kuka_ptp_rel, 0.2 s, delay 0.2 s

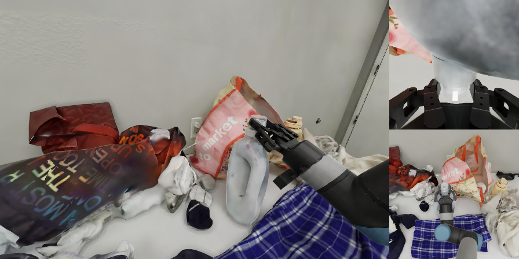R joints -198 -83 132 -74 -290 9, 602 33 296, 91 6 40, -7 100 0, 43. Camera 358 403 404, 80 -50 -32, -51 -86 5

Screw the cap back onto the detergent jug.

GRIP(69.7)
